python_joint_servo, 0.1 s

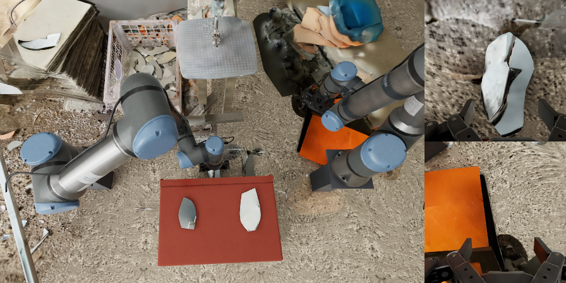R joints -50 -105 -155 -11 90 -112, 300 -470 -373, 0 0 -100, 48 88 0, 87. L joints -158 -149 -109 -15 84 -75, 48 -10 -563, -11 -1 -99, 11 -99 -1, 88. Camera -257 13 656, 36 -1 -93, 1 -100 1
right.servo_j([-0.867, -1.828, -2.702, -0.188, 1.573, -1.950])
right.gripper.move(0.087)
left.servo_j([-2.765, -2.594, -1.902, -0.253, 1.469, -1.318])
left.gripper.move(0.088)

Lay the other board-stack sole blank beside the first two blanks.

right.gripper.move(0.088)
left.servo_j([-2.766, -2.565, -1.912, -0.270, 1.469, -1.319])
left.gripper.move(0.087)
